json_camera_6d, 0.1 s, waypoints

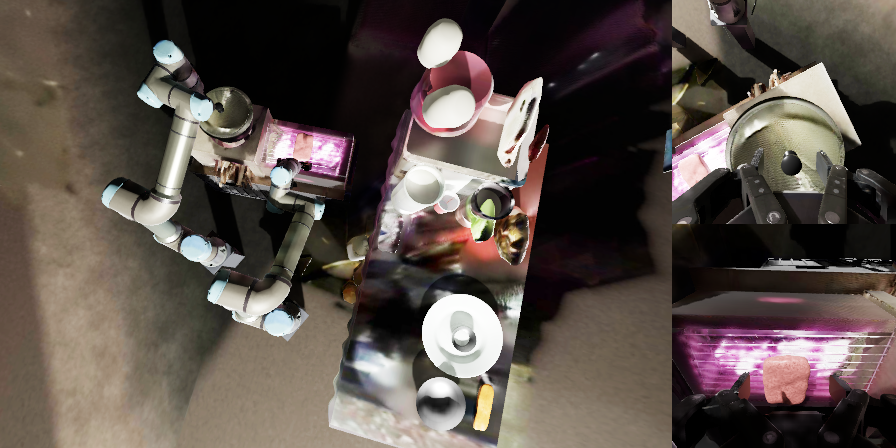R -176 -282 1530, 9 -34 94, -99 -16 3, 87. L -512 -470 1330, 0 17 99, -76 -63 11, 63. Camera 1716, 0 -17 -98
{"right": {"position": [-0.176, -0.282, 1.530], "rotation": [-0.142, 0.927, 0.346, -0.986, -0.162, 0.031], "gripper": 0.087}, "left": {"position": [-0.512, -0.470, 1.330], "rotation": [-0.644, 0.754, -0.130, -0.765, -0.634, 0.112], "gripper": 0.063}}

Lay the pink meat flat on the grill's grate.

{"done": true}
